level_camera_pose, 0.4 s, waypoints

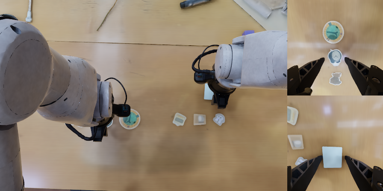R 220 846 211, 1 100 -1, 9 1 100, 64. L -120 824 125, 0 100 -3, -1 -3 -100, 59. Camera 858, 0 97 23, 100 0 0
R555711303501600499509501600064 L470706281500600497499497400059

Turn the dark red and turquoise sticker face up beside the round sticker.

R555712303500600498509501600039 L470706281500600497499497400060
